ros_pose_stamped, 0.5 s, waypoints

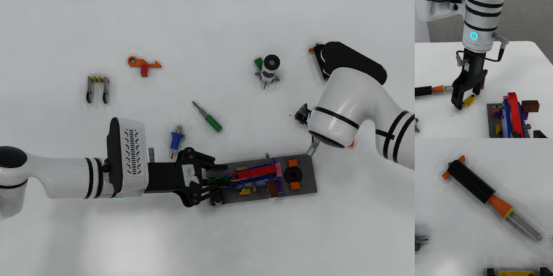R 399 -156 17, 19 -15 -97, -58 -82 1, 57. L 307 33 99, 5 -87 -49, -100 -6 0, 20. Camera 168 60 929, 24 -1 -97, -6 -100 0
right_pose: {position: {x: 0.3993, y: -0.1564, z: 0.0174}, orientation: {x: 0.946, y: -0.299, z: 0.114, w: 0.043}}
right_gripper: {position: 0.0567}
left_pose: {position: {x: 0.3074, y: 0.0326, z: 0.0987}, orientation: {x: 0.631, y: -0.590, z: 0.366, w: 0.347}}
left_gripper: {position: 0.0200}

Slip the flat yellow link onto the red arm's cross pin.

right_pose: {position: {x: 0.3993, y: -0.1573, z: 0.0162}, orientation: {x: 0.946, y: -0.300, z: 0.115, w: 0.042}}
right_gripper: {position: 0.0000}
left_pose: {position: {x: 0.3073, y: 0.0326, z: 0.0987}, orientation: {x: 0.631, y: -0.590, z: 0.366, w: 0.346}}
left_gripper: {position: 0.0195}
